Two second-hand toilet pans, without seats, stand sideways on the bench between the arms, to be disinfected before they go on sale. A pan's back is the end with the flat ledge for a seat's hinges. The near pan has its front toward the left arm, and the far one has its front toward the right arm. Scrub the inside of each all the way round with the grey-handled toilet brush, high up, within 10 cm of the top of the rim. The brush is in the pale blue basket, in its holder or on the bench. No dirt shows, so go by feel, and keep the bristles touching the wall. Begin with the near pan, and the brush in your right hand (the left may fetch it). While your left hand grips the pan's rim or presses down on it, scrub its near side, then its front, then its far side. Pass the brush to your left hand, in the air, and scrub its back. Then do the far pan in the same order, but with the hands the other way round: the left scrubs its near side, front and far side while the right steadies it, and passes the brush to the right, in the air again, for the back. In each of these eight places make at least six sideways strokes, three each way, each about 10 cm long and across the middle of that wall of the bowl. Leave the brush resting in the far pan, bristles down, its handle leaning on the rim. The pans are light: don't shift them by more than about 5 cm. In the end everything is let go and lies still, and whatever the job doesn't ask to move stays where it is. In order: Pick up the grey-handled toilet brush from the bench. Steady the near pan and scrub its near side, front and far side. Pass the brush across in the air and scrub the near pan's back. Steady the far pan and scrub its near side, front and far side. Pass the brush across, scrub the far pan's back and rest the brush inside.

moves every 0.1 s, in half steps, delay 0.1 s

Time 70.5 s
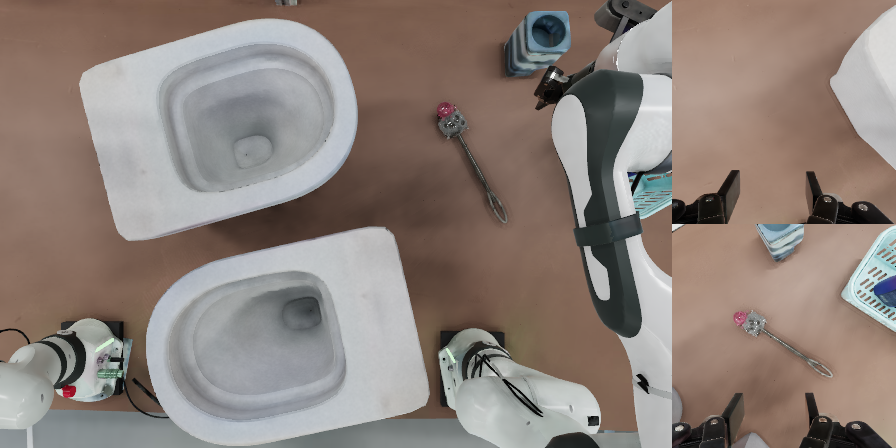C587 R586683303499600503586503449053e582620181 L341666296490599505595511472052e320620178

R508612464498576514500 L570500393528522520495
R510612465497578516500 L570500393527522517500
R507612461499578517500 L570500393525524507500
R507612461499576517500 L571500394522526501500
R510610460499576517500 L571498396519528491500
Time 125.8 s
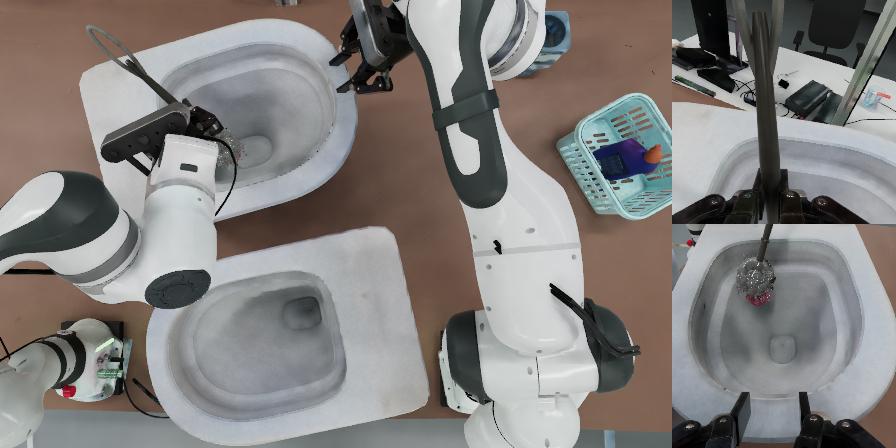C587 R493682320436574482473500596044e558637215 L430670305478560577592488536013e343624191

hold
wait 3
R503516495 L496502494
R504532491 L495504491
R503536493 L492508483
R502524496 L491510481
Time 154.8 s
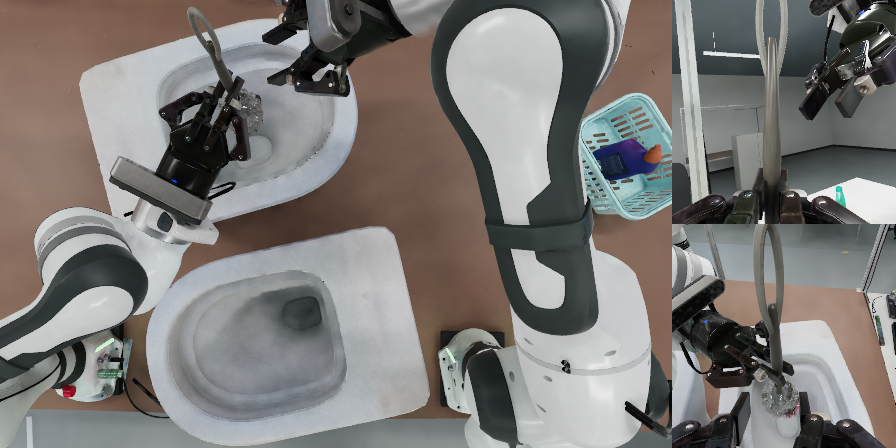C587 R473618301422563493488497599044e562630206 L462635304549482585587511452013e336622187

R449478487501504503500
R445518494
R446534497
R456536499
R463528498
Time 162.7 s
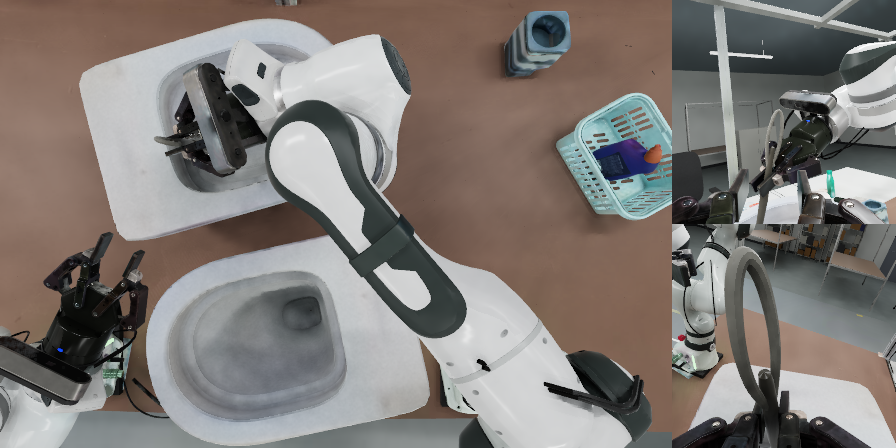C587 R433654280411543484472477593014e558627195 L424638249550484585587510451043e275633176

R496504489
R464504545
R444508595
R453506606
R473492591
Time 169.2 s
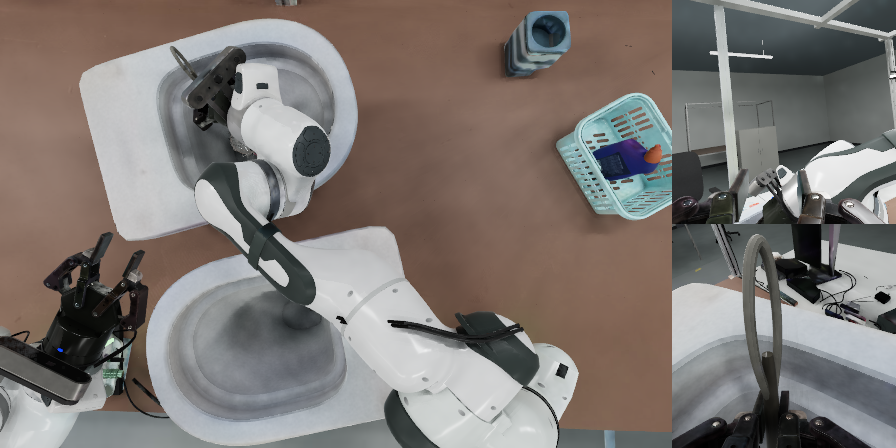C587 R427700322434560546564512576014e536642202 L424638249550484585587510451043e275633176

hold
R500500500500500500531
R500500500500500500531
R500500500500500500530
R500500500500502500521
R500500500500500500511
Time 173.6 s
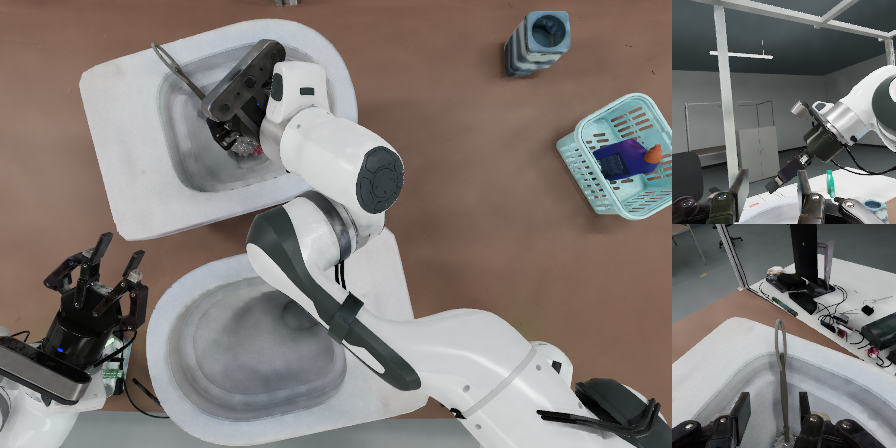C587 R448663307434559546564512576044e563623186 L424638249550484585587510451043e275633176

done
